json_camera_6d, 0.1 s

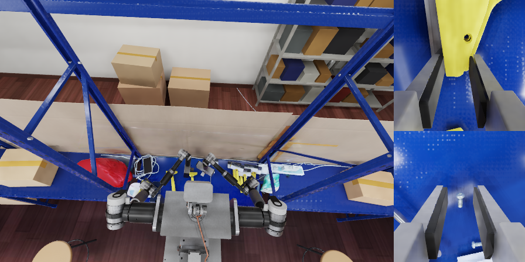R 73 365 1474, 3 46 89, -85 -45 27, 17. L -88 364 1465, -9 58 81, -8 80 -59, 16. Camera 1464, 2 -53 -85
{"right": {"position": [0.073, 0.365, 1.474], "rotation": [-0.526, 0.763, -0.376, -0.850, -0.455, 0.266], "gripper": 0.017}, "left": {"position": [-0.088, 0.364, 1.465], "rotation": [0.993, 0.119, 0.027, -0.080, 0.803, -0.590], "gripper": 0.016}}

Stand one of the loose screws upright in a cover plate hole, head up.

{"right": {"position": [0.073, 0.366, 1.476], "rotation": [-0.526, 0.763, -0.376, -0.850, -0.454, 0.267], "gripper": 0.017}, "left": {"position": [-0.090, 0.364, 1.465], "rotation": [0.992, 0.121, 0.028, -0.081, 0.803, -0.590], "gripper": 0.015}}
